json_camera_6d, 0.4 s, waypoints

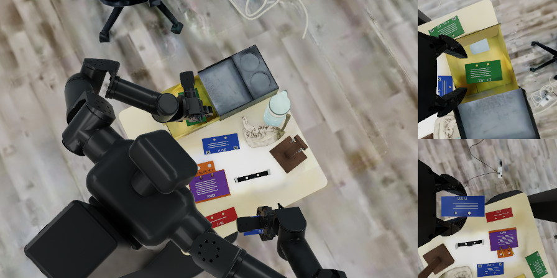R 187 302 1838, -14 21 97, -12 -97 20, 64. L -56 -85 1977, 1 14 99, 99 -17 1, 88. Camera 1981, 0 -20 -98
{"right": {"position": [0.187, 0.302, 1.838], "rotation": [-0.983, 0.088, -0.163, -0.120, -0.973, 0.198], "gripper": 0.064}, "left": {"position": [-0.056, -0.085, 1.977], "rotation": [-0.169, -0.976, 0.138, 0.986, -0.169, 0.011], "gripper": 0.088}}

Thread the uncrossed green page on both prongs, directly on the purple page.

{"right": {"position": [0.187, 0.302, 1.838], "rotation": [-0.983, 0.088, -0.164, -0.120, -0.973, 0.199], "gripper": 0.052}, "left": {"position": [-0.052, -0.084, 1.989], "rotation": [-0.235, -0.956, 0.175, 0.972, -0.233, 0.034], "gripper": 0.088}}
